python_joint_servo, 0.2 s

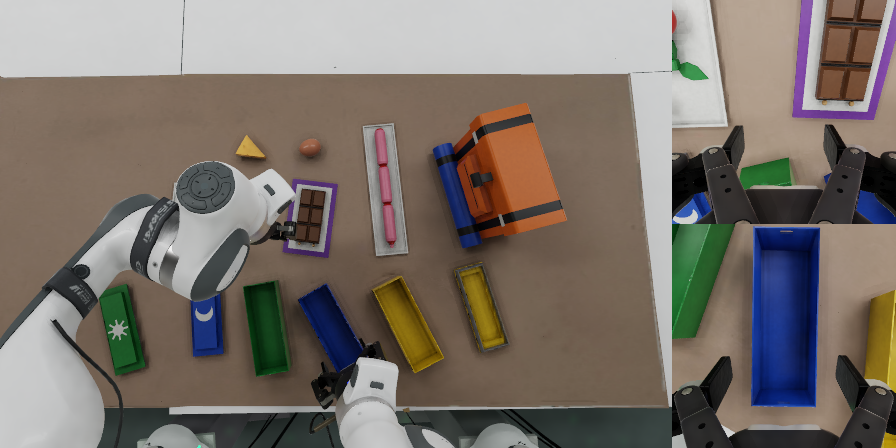R joints 20 -17 36 -153 1 156 28, 280 -17 94, 30 17 -94, 50 -87 0, 87. L joints -15 13 -16 -111 0 121 -23, 523 137 103, -8 -3 -100, -8 -100 4, 66. Camera 450 -11 870, 12 1 -99, -1 -100 -1
right.servo_j([0.355, -0.303, 0.627, -2.673, 0.013, 2.716, 0.483])
right.gripper.move(0.087)
left.servo_j([-0.261, 0.230, -0.286, -1.942, -0.001, 2.116, -0.402])
left.gripper.move(0.066)

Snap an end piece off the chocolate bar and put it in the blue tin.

right.gripper.move(0.088)
left.servo_j([-0.320, 0.360, -0.280, -1.826, 0.090, 2.158, -0.475])
